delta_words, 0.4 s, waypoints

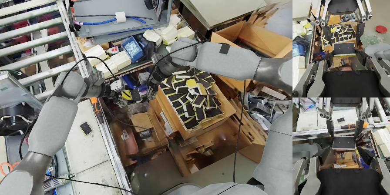R -32 791 402, -55 82 -16, -28 0 96, 86. L -61 793 394, 68 71 19, 27 1 -96, 63. Camera 1012, 0 90 44, 100 0 0

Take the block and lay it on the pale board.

R right 16 up 25 away 5 tipaway 0 open 1 L left 17 down 3 near 8 tipaway 0 close 10
